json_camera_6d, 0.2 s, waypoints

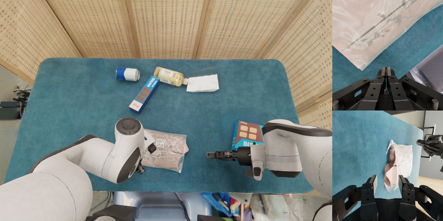R 201 196 775, -86 11 49, -50 -34 -80, 40. L -136 242 762, -9 61 79, 70 60 -38, 2. Camera 871, 0 -37 -93
{"right": {"position": [0.201, 0.196, 0.775], "rotation": [-0.077, 0.934, -0.350, -0.496, -0.340, -0.799], "gripper": 0.040}, "left": {"position": [-0.136, 0.242, 0.762], "rotation": [0.708, -0.515, 0.483, 0.700, 0.603, -0.383], "gripper": 0.002}}

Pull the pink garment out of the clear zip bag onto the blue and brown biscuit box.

{"right": {"position": [0.191, 0.198, 0.788], "rotation": [-0.092, 0.927, -0.364, -0.454, -0.365, -0.813], "gripper": 0.040}, "left": {"position": [-0.161, 0.243, 0.748], "rotation": [0.707, -0.500, 0.501, 0.699, 0.602, -0.386], "gripper": 0.000}}
